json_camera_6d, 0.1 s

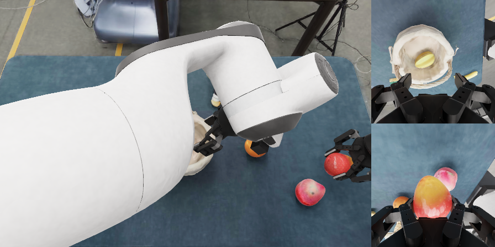R 415 116 722, -48 48 73, 10 86 -50, 57. L 43 28 649, -52 32 80, -40 74 -55, 80. Camera 859, -1 -41 -91
{"right": {"position": [0.415, 0.116, 0.722], "rotation": [0.871, 0.165, 0.463, 0.103, 0.860, -0.500], "gripper": 0.057}, "left": {"position": [0.043, 0.028, 0.649], "rotation": [0.760, 0.598, 0.254, -0.395, 0.736, -0.549], "gripper": 0.080}}

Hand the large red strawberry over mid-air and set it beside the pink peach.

{"right": {"position": [0.452, 0.142, 0.774], "rotation": [0.903, 0.197, 0.382, 0.090, 0.784, -0.615], "gripper": 0.017}, "left": {"position": [0.042, 0.023, 0.649], "rotation": [0.746, 0.599, 0.291, -0.390, 0.747, -0.538], "gripper": 0.080}}
